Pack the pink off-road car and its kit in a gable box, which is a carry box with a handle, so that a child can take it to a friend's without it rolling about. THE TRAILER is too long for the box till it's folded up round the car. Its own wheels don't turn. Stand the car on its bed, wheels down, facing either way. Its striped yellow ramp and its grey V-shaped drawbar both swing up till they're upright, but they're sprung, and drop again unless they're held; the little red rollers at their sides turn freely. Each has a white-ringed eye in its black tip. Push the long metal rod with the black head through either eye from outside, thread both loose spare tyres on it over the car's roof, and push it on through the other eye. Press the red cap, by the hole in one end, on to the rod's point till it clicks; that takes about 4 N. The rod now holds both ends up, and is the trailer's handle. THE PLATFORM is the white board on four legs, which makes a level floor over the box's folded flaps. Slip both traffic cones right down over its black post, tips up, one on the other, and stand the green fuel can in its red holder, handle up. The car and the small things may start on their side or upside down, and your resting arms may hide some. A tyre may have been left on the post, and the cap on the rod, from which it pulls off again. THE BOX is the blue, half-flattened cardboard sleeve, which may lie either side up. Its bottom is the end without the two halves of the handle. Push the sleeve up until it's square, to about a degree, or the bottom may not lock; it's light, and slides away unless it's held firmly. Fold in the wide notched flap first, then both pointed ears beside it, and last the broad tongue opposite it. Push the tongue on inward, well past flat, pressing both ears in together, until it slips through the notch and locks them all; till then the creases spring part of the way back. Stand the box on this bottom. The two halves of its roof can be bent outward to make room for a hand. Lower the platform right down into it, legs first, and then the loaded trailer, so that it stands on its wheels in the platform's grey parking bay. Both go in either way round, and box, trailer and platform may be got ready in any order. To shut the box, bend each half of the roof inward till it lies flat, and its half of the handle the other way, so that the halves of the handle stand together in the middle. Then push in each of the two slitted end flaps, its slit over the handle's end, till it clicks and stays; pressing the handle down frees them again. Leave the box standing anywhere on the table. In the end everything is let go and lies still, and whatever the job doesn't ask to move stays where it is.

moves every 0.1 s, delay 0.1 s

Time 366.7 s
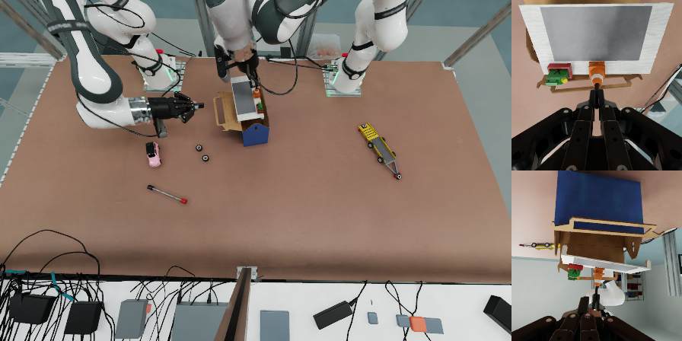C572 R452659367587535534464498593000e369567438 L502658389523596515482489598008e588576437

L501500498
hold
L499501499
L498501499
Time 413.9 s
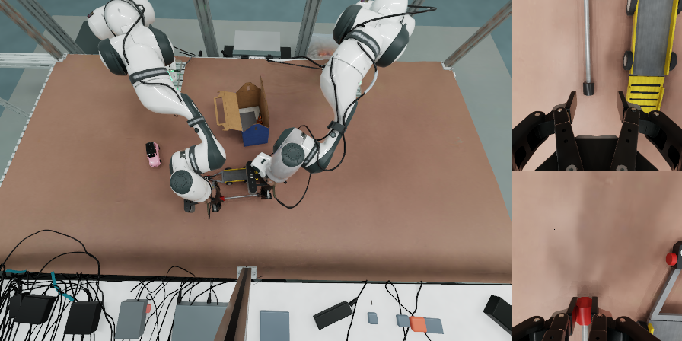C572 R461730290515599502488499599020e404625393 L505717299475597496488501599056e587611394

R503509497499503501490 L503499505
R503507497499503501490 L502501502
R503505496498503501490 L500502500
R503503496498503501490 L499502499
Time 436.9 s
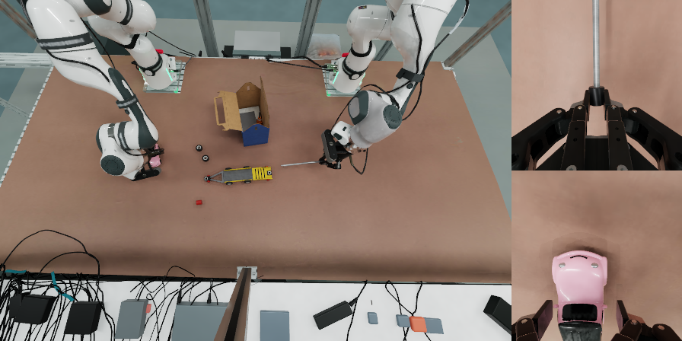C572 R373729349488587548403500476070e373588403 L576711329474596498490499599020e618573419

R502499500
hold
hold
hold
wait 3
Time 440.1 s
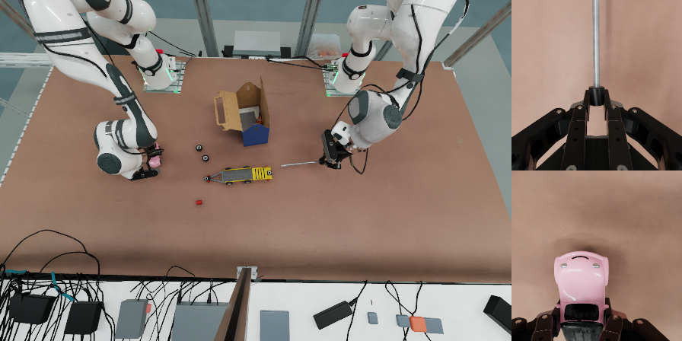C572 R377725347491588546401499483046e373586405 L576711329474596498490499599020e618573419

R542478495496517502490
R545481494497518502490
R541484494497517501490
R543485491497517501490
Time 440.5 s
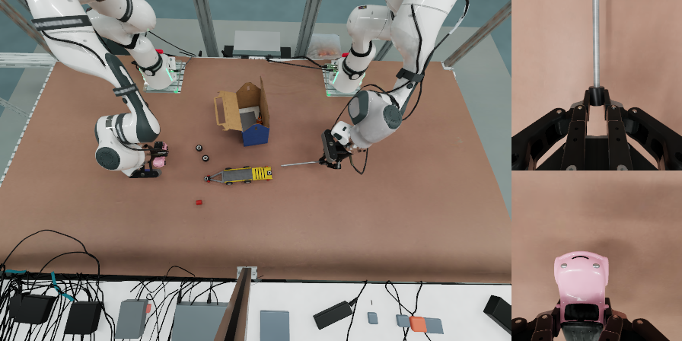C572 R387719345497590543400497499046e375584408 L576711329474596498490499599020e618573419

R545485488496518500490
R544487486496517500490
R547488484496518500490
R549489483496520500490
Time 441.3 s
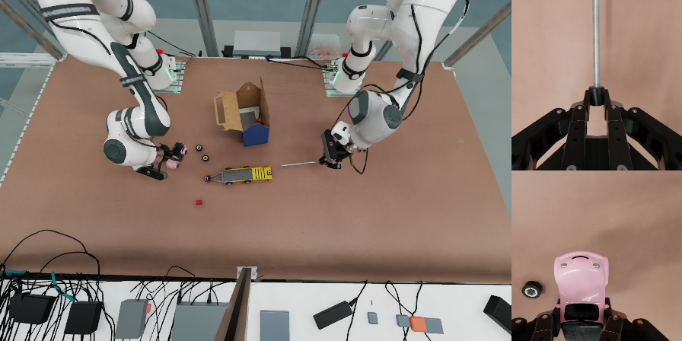C572 R412713340512593534408498538046e379582411 L576711329474596498489499599020e618573419

R545496485498518499490
R548496484499519498490
R544497485499517498490
R547499483499518498490
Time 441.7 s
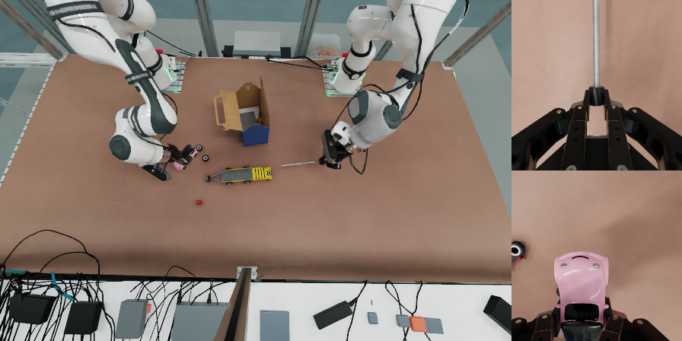C572 R423712337519594529417500555046e381582412 L576711329474596498489499599020e618573419

R551501482500519498490
R547503483500517498490
R550505482500518497490
R552506480501520497490
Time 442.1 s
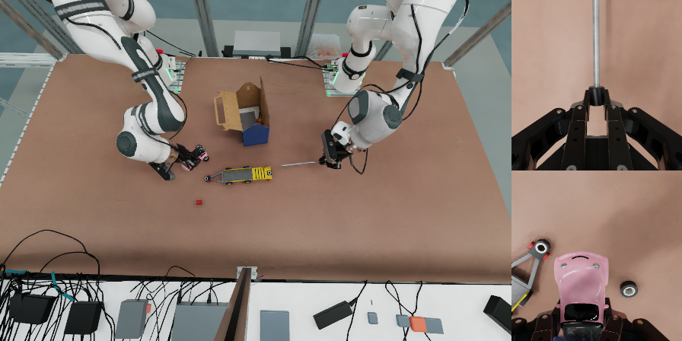C572 R434711334525594524429502570046e383582412 L576711329474596498489499599020e618573419

R545506482501517497490
R548506482501517497490
R552506481502517496490
R552506481502517496490
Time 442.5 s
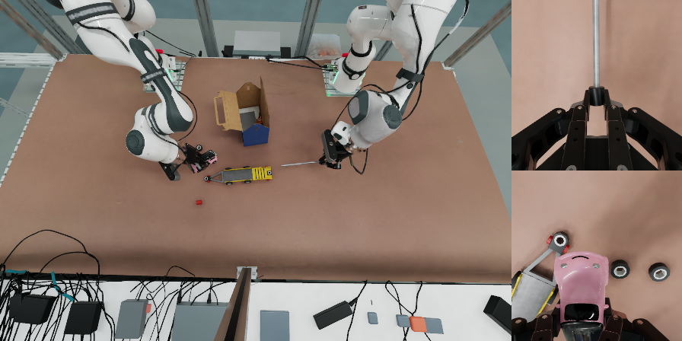C572 R445711331532593518443503582046e386584411 L576711329474596498489499599020e618573419

R555506481502517495490
R557507480502518495490
R554507481502517495490
R556508481503518495490
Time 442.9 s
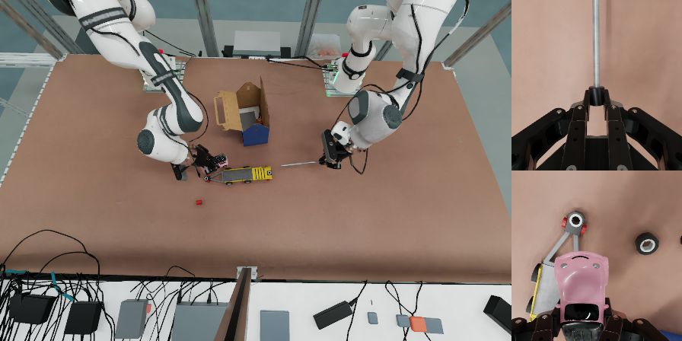C572 R458712327538592513460504591046e389587409 L576711329474596498489499599020e618573419

R555508481503518494490
R552508482503517494490
R547509483503515494490
R542509485503514494490
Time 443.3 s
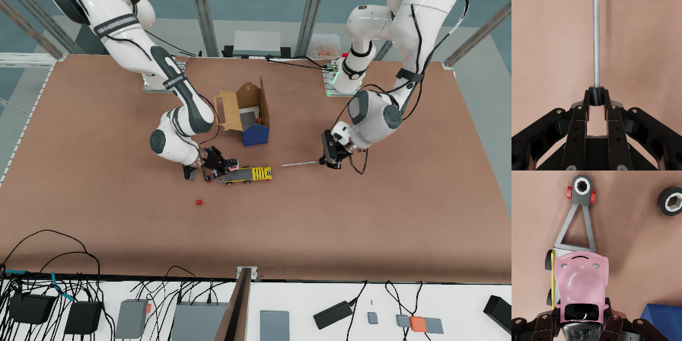C572 R470713324544590508477503597046e393591408 L576711329474596498489499599020e618573419

R537508486503512495490
R533507488503510495490
R528509490502506496490
R524510491501504497490
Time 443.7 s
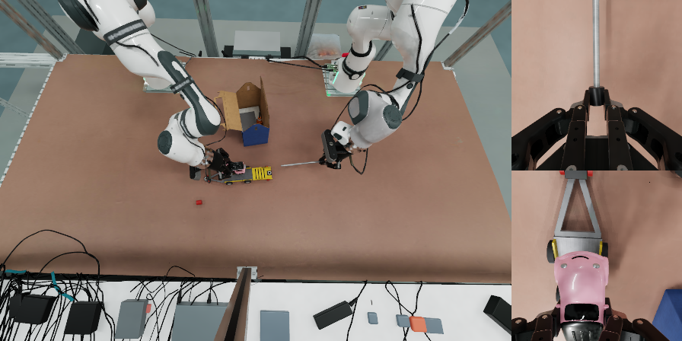C572 R476715322547588505489501599046e396594406 L576711329474596498489499599020e618573419

R521512492501502497490
R520512492
R521512493
R521511493
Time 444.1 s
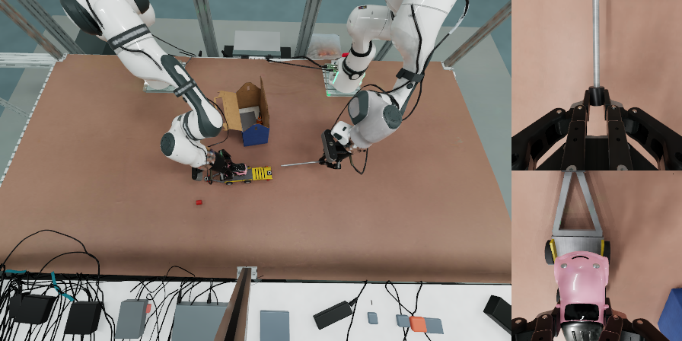C572 R477717321548588504491500600046e397595405 L576711329474596498489499599020e618573419

R520508493
R519506493
R517504494
R517503494
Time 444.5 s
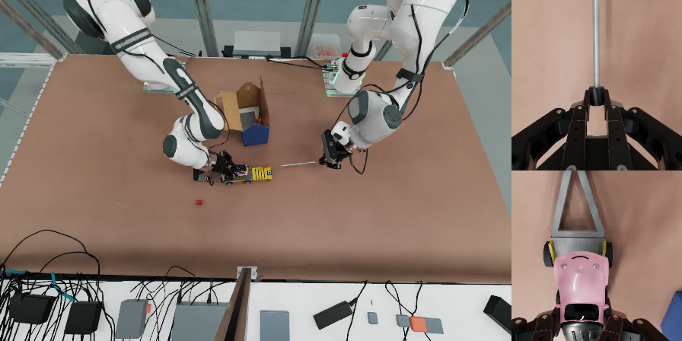C572 R478719321548588505491500600046e398597404 L576711329474596498489499599020e618573419

R517502495
R517502495
R514503495
R510503496
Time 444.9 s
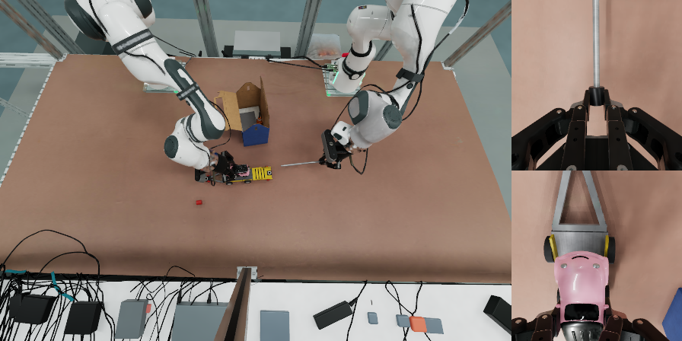C572 R481719321549587504491500600046e398598403 L576711329474596498489499599020e618573419

R505502497
R501500498
hold
R498498501
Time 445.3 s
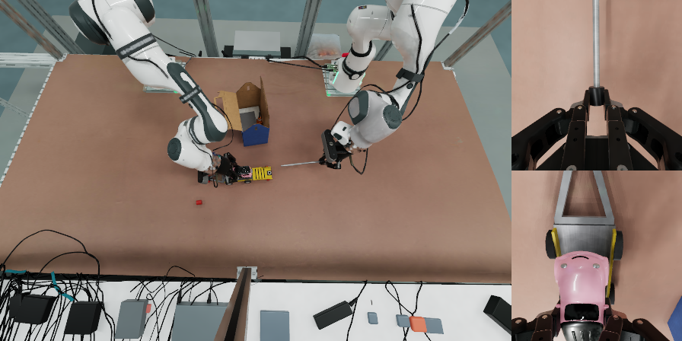C572 R483720319550587504491500600046e399600402 L576711329474596498489499599020e618573419

R498498501
R498498502
R498498502
R498498502
R498498502
R498498502
R498498502
R497501502499499500490
R497504503499498499490
R497504503
R497507503
R497510503498498499490
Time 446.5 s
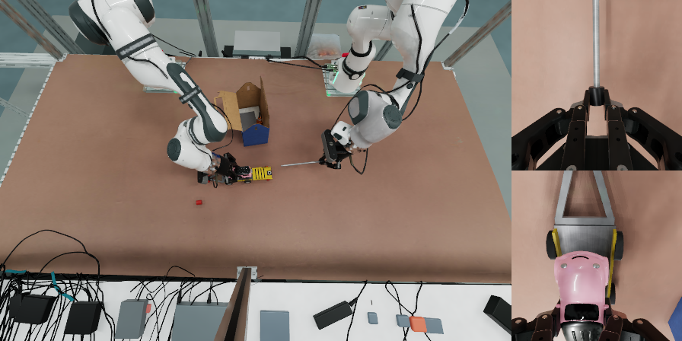C572 R483720319550586504492500600046e399600402 L576711329474596498489499599020e618573419

R498509502498498499490
R499511502498498499490
R500512502498497499490
R500511501498497499490
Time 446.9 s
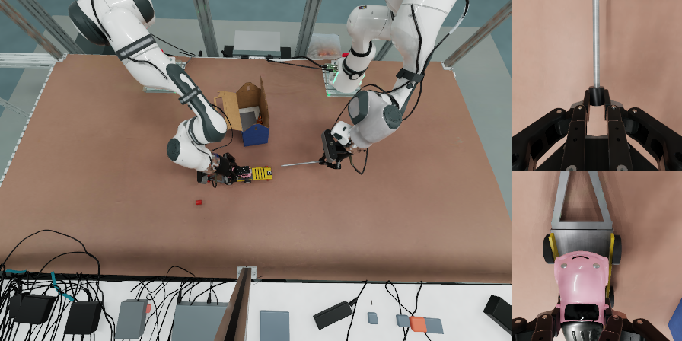C572 R482721320550586504492500600046e398600402 L576711329474596498489499599020e618573419

R500510500498497499490
R500509500498498499490
R501508500498498499490
R501507500498498499490
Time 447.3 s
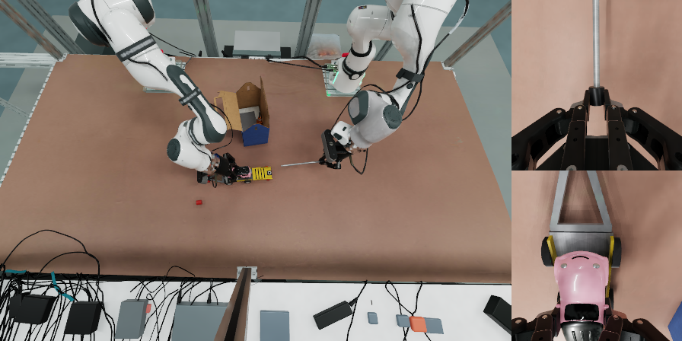C572 R482722320550586504492500600046e398601402 L576711329474596498489499599020e618573419

R501507500498497499490
R500507500
R500505500
R500503500
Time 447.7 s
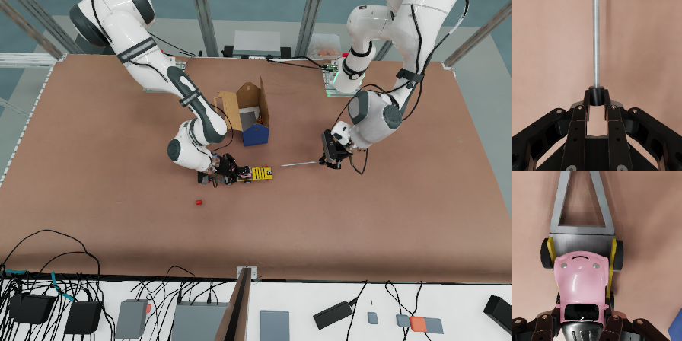C572 R482724320551586504490502600046e398601401 L576711329474596498489499599020e618573419

hold
hold
hold
hold
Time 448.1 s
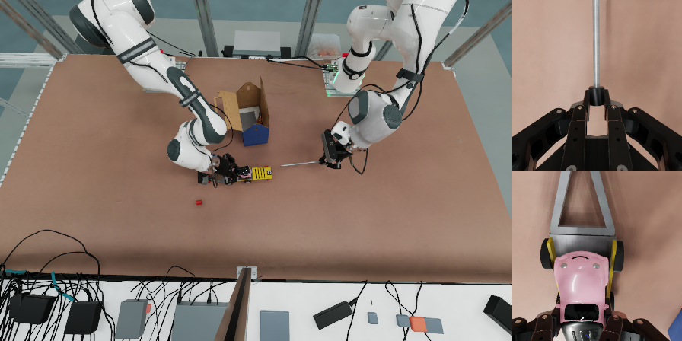C572 R482724320551586504490502599046e398601401 L576711329474596498489499599020e618573419

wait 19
R500501500500500500521
R500501500500500500521
R500501500500500500521
R500501500500500500516
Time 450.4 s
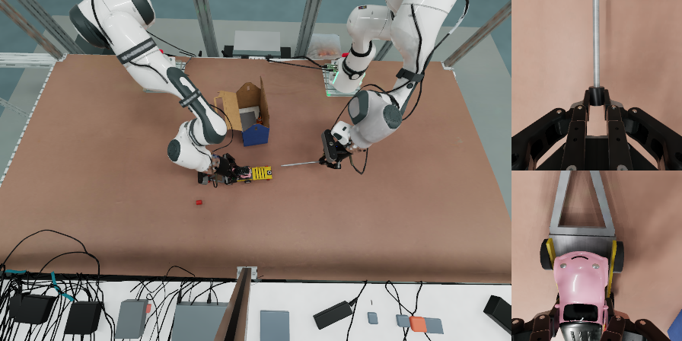C572 R482725320551586504489502599057e398602401 L576711329474596498489499599020e618573419

R501495498
R503489496
R502489497
R501491499
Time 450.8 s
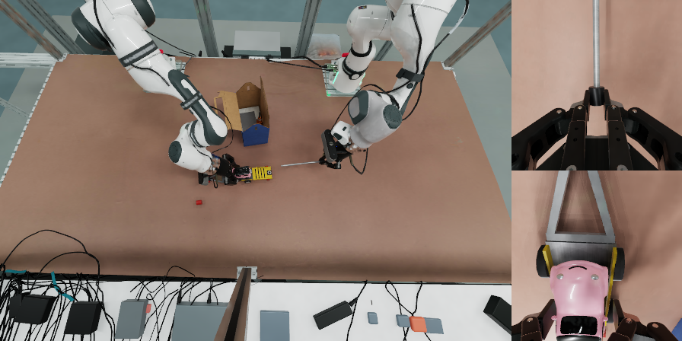C572 R482726320551586504489502599066e399603400 L576711329474596498489499599020e618573419

R500494502
R499495503
R499496504
R499497504
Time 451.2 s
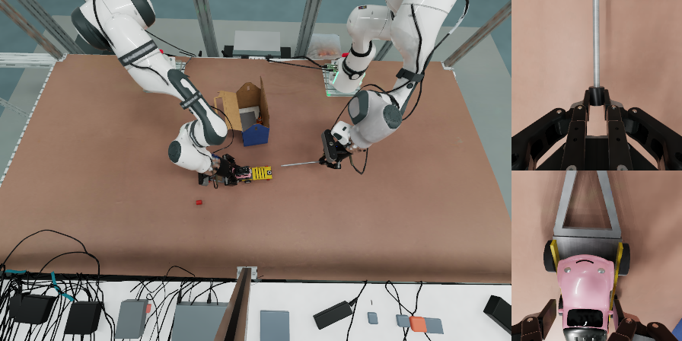C572 R482725319551586503489503599066e399602400 L576711329474596498489499599020e618573419

R493486504
R488475504
R482460504
R477450504
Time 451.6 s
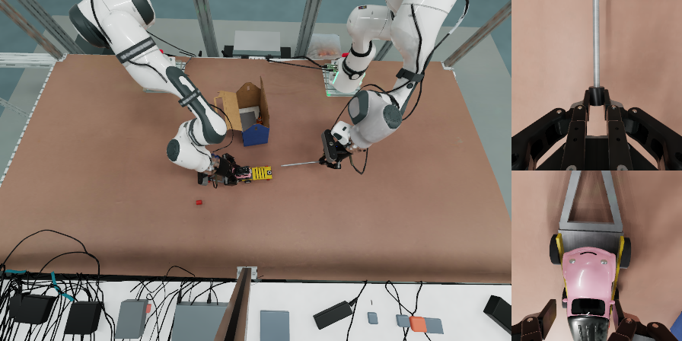C572 R482721318552585502489504599066e398600401 L576711329474596498489499599020e618573419

R495452506503501498507
R515458509504501494507
R532475511504501492515
R541490511504501491509
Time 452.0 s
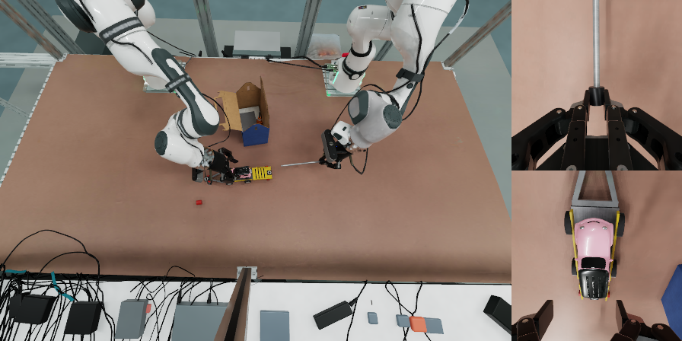C572 R483705318556583503490503599073e395593405 L576711329474596498489499599020e618573419

R542499507504500491508
R532503500502500493500
R529505493501500493508
R526506490500501494508
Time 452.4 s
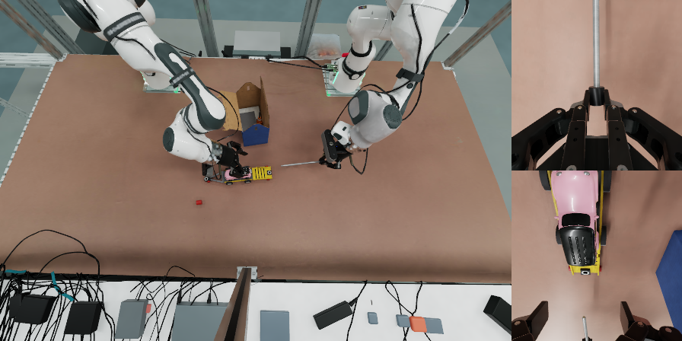C572 R494702324562578506490500600081e396594406 L576711329474596498489499599020e618573419

R525506490500500494508
R523506489499500494500
R520506489499500495500
R517506489499500496500
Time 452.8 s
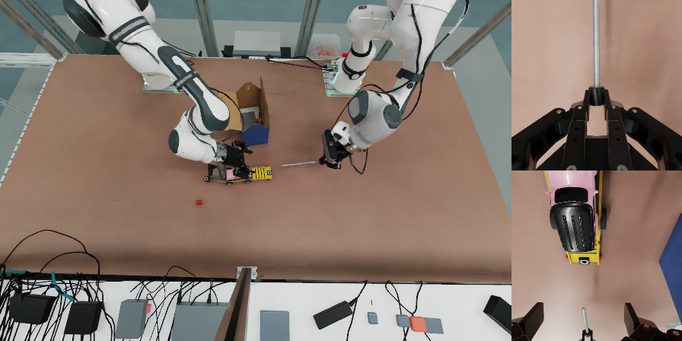C572 R500701324566575507491499600089e397596405 L576711329474596498489499599020e618573419

R515506489499500496500
R515506490499500496500
R515506490499500496500
R514506490498500496500
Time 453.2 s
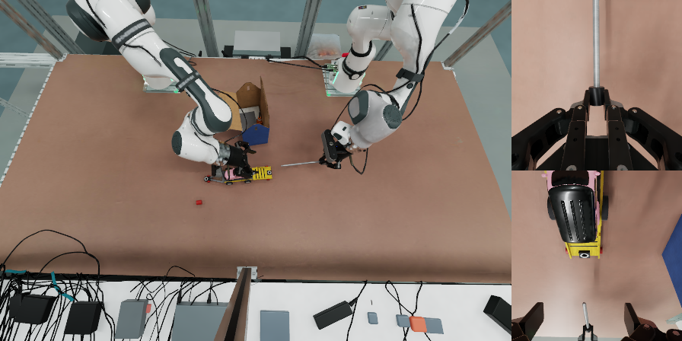C572 R504701324568573508491498600089e398597404 L576711329474596498489499599020e618573419

R511506490498500497500
R508507489498500498500
R505507489
R504507489
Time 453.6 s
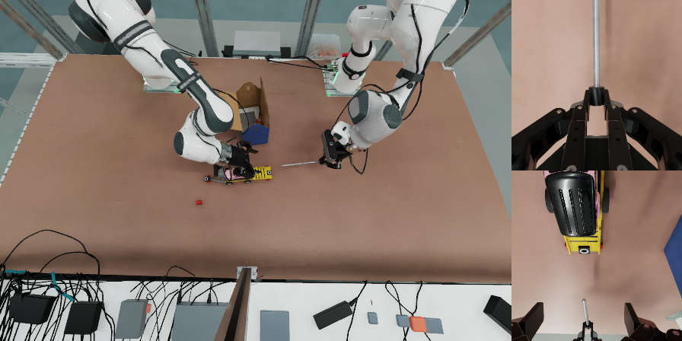C572 R505701324569572508491498600089e398598403 L576711329474596498489499599020e618573419

R504508490
R504508490
R504507491
R503505493
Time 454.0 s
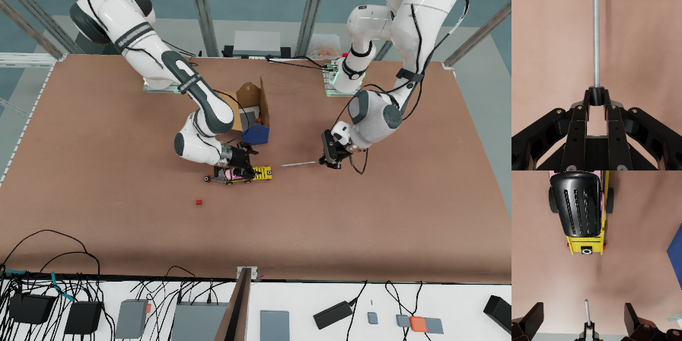C572 R506701323569572507491499600089e399599403 L576711329474596498489499599020e618573419

R502502496
hold
R500498501
R500498502
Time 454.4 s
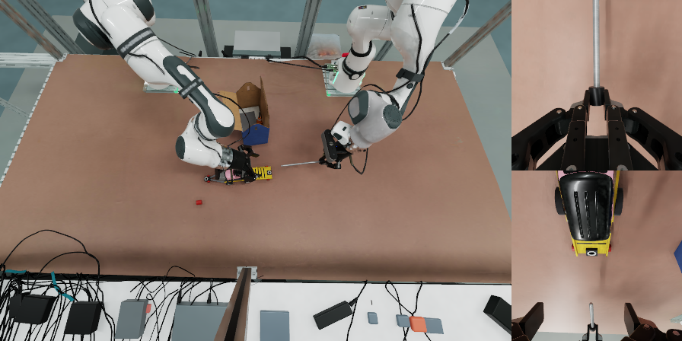C572 R507703321570571506491500600089e399602401 L576711329474596498489499599020e618573419

R499498502
R499499502
R498499502
R498499502
R498499502
R498499502
R498499502
R504513503499500507500
R510527504499500515500
R511529504499500516500
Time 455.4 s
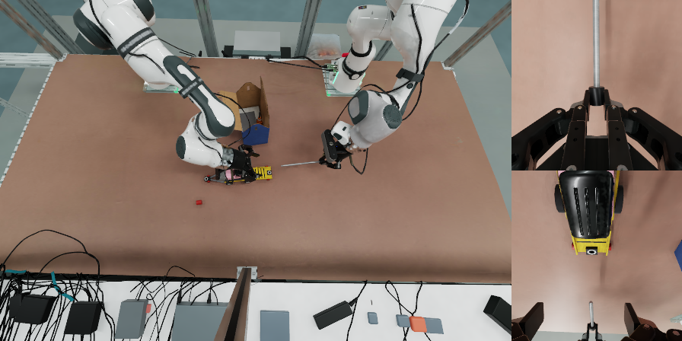C572 R507703322569572507490500600089e400602402 L576711329474596498489499599020e618573419

R517538502498501520500
R521544498497501522500
R516539494497501518500
R518542493497501520500
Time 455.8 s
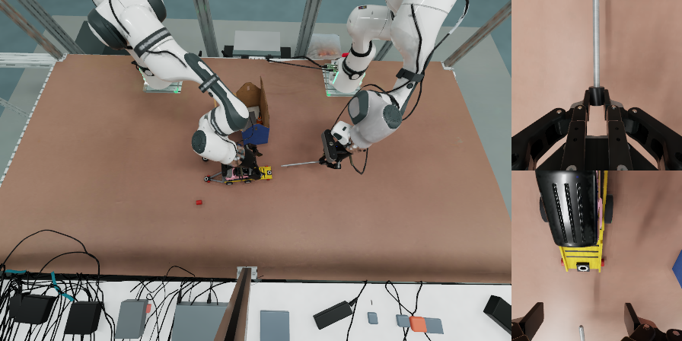C572 R511712325556583506490500599089e408606404 L576711329474596498489499599020e618573419

R517546493497501522500
R513538493498501519500
R512538493498500515500
R508540493499500511500
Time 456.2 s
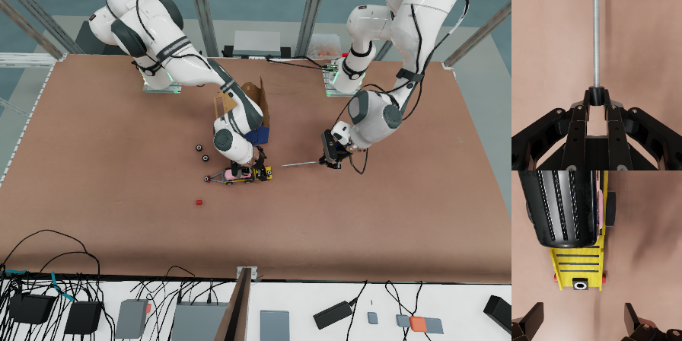C572 R516722325542591504491500600089e417615406 L576711329474596498490499599020e618573419

R502537492499500508500
R498533492499501507500
R498522493499501506500
R498513494499500505500
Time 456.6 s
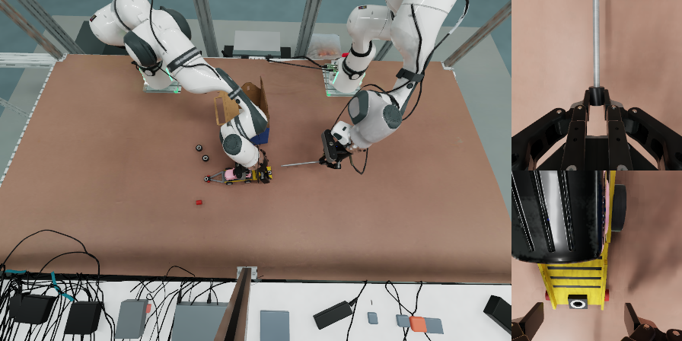C572 R517731325538592504490500600089e420623405 L576711329474596498490499599020e618573419

R499506494499500505500
R498504495499500505500
R498505496499500505500
R497507497499500506500
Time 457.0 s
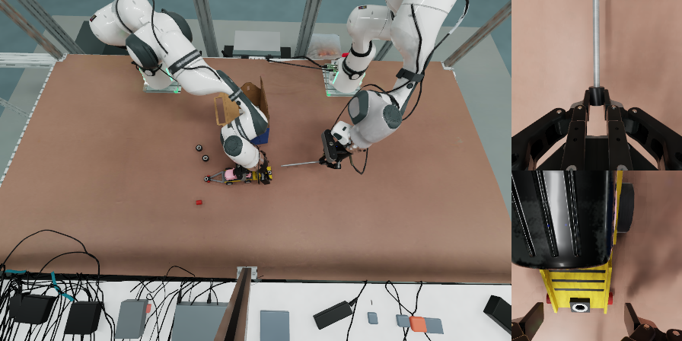C572 R518732324538593504490500600089e420625405 L576711329474596498490499599020e618573419

R498507498500501505500
R500505499500501503500
R501503499
R500501500499500501493
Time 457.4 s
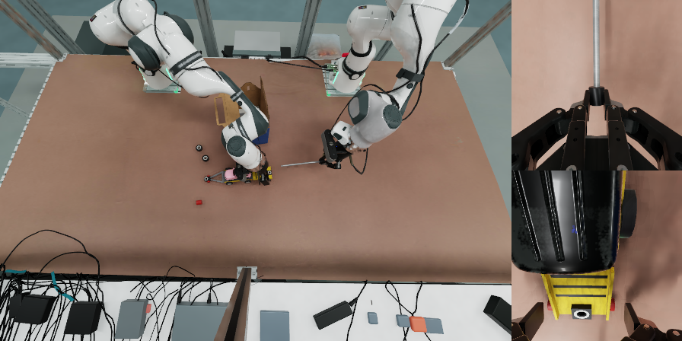C572 R517733324534594503490500600089e421627405 L576711329474596498490499599020e618573419

R499499500500500500493
R499498500500500500493
R499498500
hold
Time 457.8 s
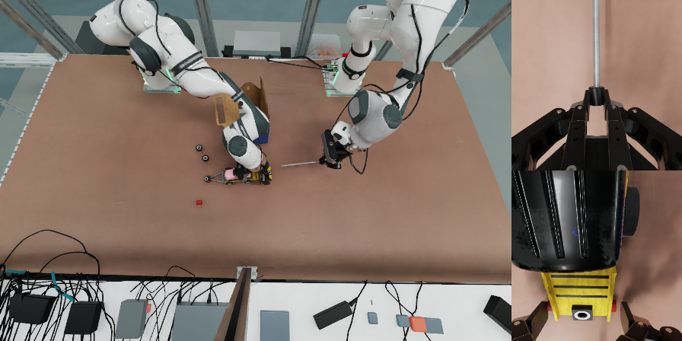C572 R517734323533594503490501600082e422628405 L576711329474596498490499599020e618573419

hold
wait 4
R499499501500500500460
R499499501500500500460
R499499501500500500460
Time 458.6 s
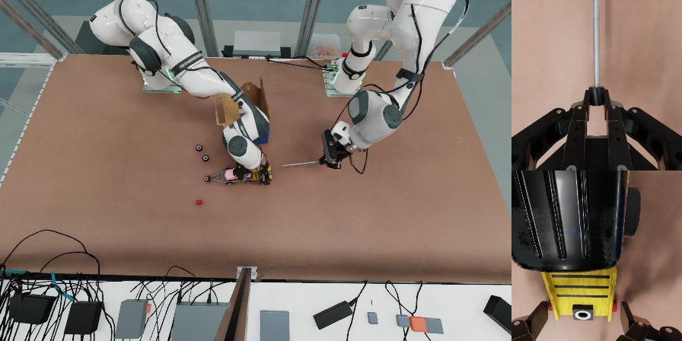C572 R517734323533594503490501600077e422628405 L576711329474596498490499599020e618573419

R499499501500500500460
R499499501500500500460
R499499501500500500460
hold
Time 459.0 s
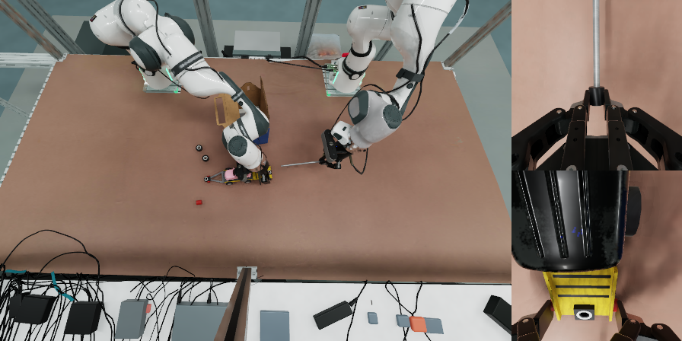C572 R517734323533594503490501600072e421627405 L576711329474596498490499599020e618573419

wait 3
R499491501501500496490
R499483501501500493490
R497476501501500490490
R496472501502499487490
R492471501502499487490 L489499499
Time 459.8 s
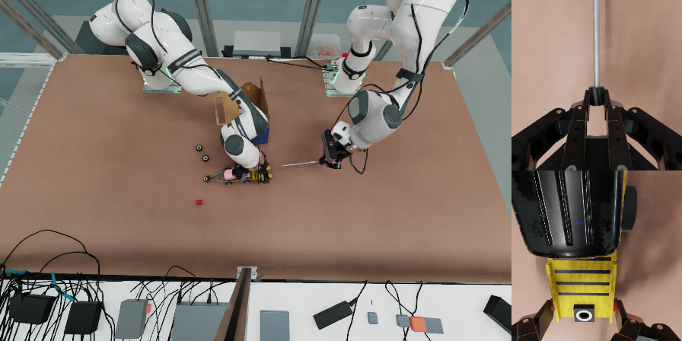C572 R516730323537593503491500600072e420623405 L576711329474596498490499599020e618573419

R489472501501499487490 L479498498500500501490
R486476500501499488490 L469497496
R484478501500500489490 L463496494500500502490
R481482500500500489490 L460496492
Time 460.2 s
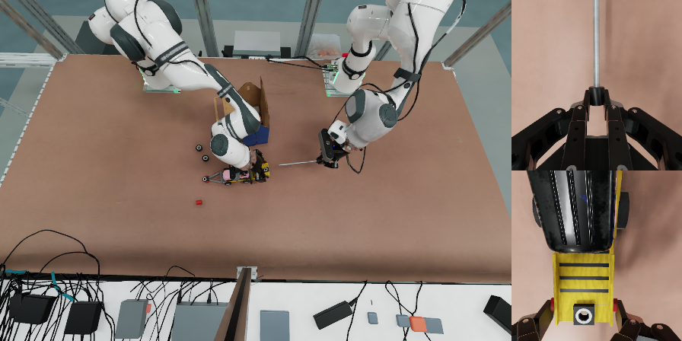C572 R513722323546589505491500600072e414615404 L571710329474596498490500599020e617573419

R480484499500500490490 L460497490500499503490
R478486499501500490490 L461499489500499503490
R478488498501500490490 L463502489501499503490
R483491498500501491490 L470504489501499503490
